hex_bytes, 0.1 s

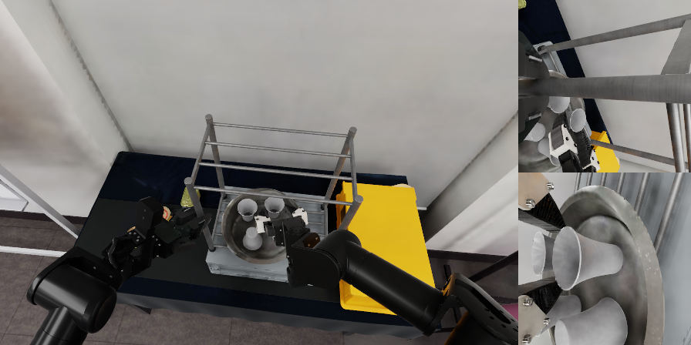R 50 864 458, -14 71 69, -98 0 -19, 66. L -149 702 361, 55 47 69, 78 0 -63, 18. Camera 1051, 0 82 58, 100 0 0

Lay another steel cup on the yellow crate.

8017FE805800800800B01800800800800800800FFF
